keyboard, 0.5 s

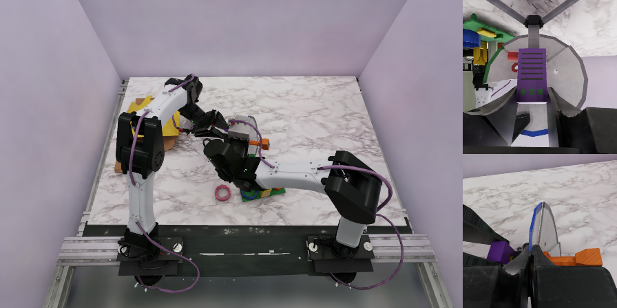R 35 664 443, 22 13 97, 98 -1 -22, 3. L -17 721 478, 61 77 -17, 29 -2 96, 32. Camera 848, 0 88 48, 100 0 0

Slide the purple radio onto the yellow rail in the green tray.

R> r1 x3 L> r1 x32
